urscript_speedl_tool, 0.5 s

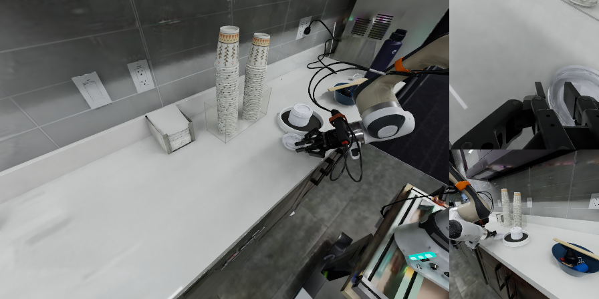R 311 548 517, -83 53 16, 8 -18 98, 26. Camera 579, 0 74 68, 100 0 0

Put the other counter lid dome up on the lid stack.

speedl(in_tool([0.000, 0.000, 0.005, 0.00, 0.00, 0.00]), a=5)
rq_move(178)
